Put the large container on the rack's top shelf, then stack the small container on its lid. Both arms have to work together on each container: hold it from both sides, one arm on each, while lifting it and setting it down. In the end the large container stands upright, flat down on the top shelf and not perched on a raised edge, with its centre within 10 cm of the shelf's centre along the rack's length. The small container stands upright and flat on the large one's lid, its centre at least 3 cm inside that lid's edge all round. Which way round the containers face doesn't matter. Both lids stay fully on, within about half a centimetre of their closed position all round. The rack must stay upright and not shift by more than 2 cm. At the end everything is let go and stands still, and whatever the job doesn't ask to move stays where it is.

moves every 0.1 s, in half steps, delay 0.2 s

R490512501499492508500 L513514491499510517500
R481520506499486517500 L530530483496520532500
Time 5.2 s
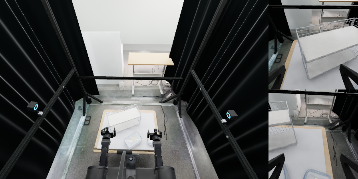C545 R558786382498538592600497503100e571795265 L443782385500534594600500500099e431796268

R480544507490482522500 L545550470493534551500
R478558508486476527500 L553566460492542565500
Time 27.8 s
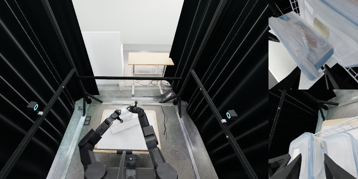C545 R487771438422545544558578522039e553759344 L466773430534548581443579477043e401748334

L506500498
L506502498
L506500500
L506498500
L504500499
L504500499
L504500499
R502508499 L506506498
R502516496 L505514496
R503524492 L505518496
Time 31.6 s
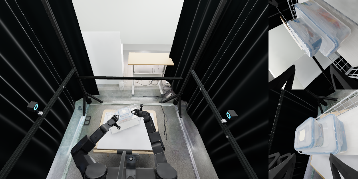C545 R503770424421546541557579521060e569768334 L461770408533549580443578475064e389750321

R536482480 L505480469
R525492495 L498488488
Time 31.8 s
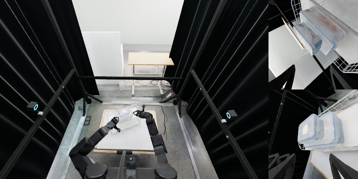C545 R508766419421545542557579523060e573771331 L462766401534549581443579476064e387751318

R521500503 L493496498
R521502503 L493498498
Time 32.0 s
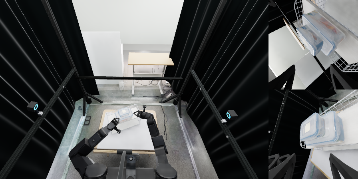C545 R509764417421544542557579524060e575771329 L463765398535548580443579477064e387751317

R517502501 L496498498
R510502499 L496498498
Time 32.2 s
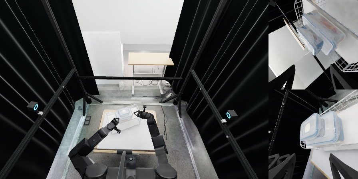C545 R510764417421544542557579524060e575771329 L463765398535548580443579477064e387751317

R504502499 L496498498
hold
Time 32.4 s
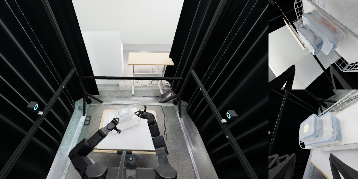C545 R511764417421544543557579523060e576771329 L463765398535548581443579478064e387751317

hold
hold
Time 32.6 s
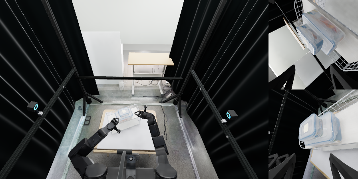C545 R512764417421544543557579523060e576771329 L463764398535548581443579478064e386751317

hold
hold
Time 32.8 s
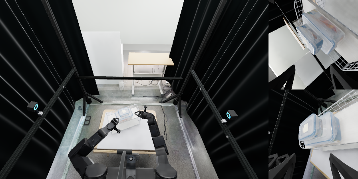C545 R512764417421544543557579523060e576771329 L462764398534548581443579477064e386751316

hold
hold
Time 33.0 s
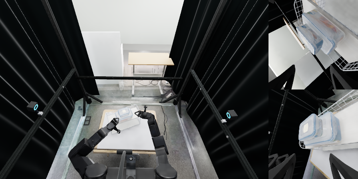C545 R512764417421544543557579523060e576771329 L462764398534548581443579477064e386751316

hold
hold
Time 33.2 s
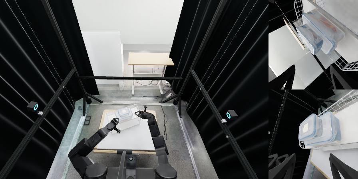C545 R512764417421544543557579523060e576771329 L462764398535548581443579477064e386751316

hold
hold
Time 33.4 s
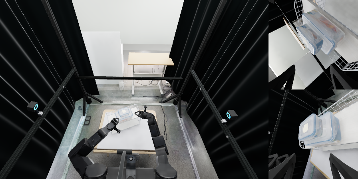C545 R512764417421544543557579523060e576771329 L462764398535548581443579477064e386751316

hold
hold
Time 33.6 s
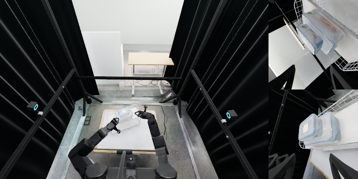C545 R512764417421544543557579523060e576771329 L462764398535548581443579477064e386751316

hold
hold
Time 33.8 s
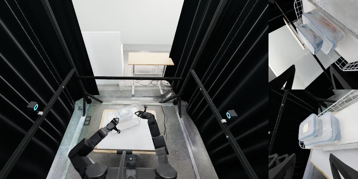C545 R512764417421544543557579523060e576771329 L462764398535548581443579477064e386751316

done
